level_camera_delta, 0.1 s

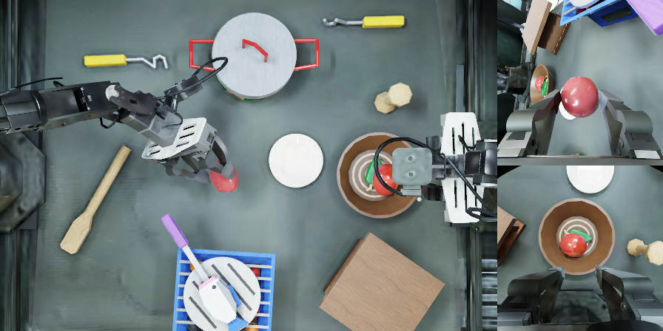R 280 705 15, -21 98 0, -1 0 100, 39. L -46 740 5, 69 57 -45, -68 72 -12, 49. Camera 844, 1 100 3, 100 -1 0

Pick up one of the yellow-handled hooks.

R498488527500500496499 L526497503496490507461
